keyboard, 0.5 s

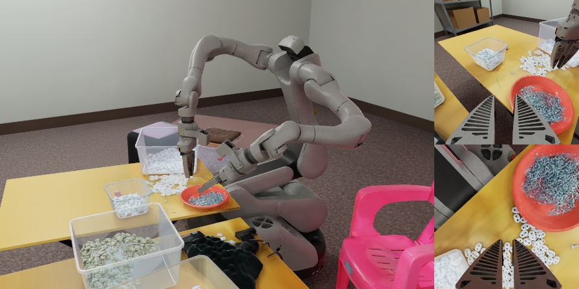R -121 765 1722, 0 100 -1, -37 0 -93, 20. L -48 697 1447, -68 65 34, 45 0 89, 39. Camera 822, 0 34 94, 100 0 0

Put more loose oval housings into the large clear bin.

R> f13 w1 x1
